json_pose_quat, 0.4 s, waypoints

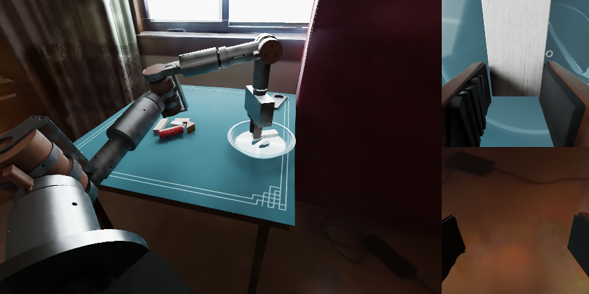R 651 -466 -364, 73 -1 -69, 1 -100 2, 72. L 692 370 39, 0 0 -100, -60 -80 0, 30. Base. Head 41 37. Camera 133 49 439, 61 53 -59, 65 -76 -1
{"right": {"position": [0.651, -0.466, -0.364], "rotation": [0.009, 0.919, 0.009, 0.395], "gripper": 0.072}, "left": {"position": [0.692, 0.370, 0.039], "rotation": [0.001, -0.948, 0.318, -0.001], "gripper": 0.030}, "base": [0.000, 0.000, 0.000], "head": [0.709, 0.648]}

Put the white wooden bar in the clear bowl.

{"right": {"position": [0.652, -0.465, -0.364]}, "left": {"position": [0.692, 0.371, 0.033], "rotation": [0.001, -0.948, 0.317, -0.002], "gripper": 0.045}, "head": [0.707, 0.647]}
